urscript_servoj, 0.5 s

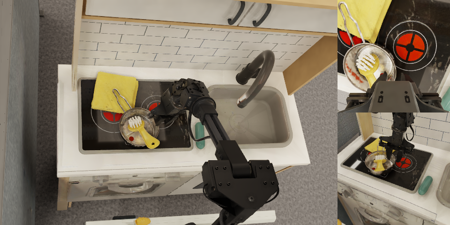R joints 0 13 23 12 57 -21, 299 26 127, -4 16 -99, 24 -96 -17, 22. Camera -6 249 914, 36 -27 -89, -8 -96 26
servoj([-0.0078, 0.2211, 0.4012, 0.2117, 0.9927, -0.3703])
rq_move(155)

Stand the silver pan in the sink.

servoj([0.0166, 0.2968, 0.4433, 0.2329, 0.8625, -0.3688])
rq_move(175)
